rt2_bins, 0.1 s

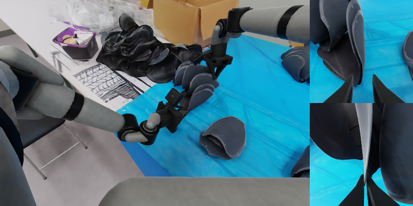R 582 -187 100, -23 -10 -97, 94 23 -25, 4. L 440 -46 47, 57 -77 -29, -81 -59 -2, 26. Base. Camera 64 59 483, 69 0 -72, 1 -100 0

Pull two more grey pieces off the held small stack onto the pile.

0 128 128 128 128 128 128 255 133 117 139 134 123 127 182 128 128 128
